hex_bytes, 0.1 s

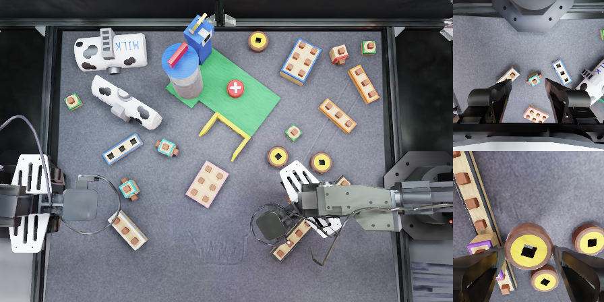R 164 770 -7, 1 100 2, -55 -1 83, 51. L -312 651 -12, 1 100 0, 0 0 100, 53. Camera 844, 0 99 12, 100 0 0

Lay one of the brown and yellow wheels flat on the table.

94C7EF7E2801800723CC2800800800800800800020
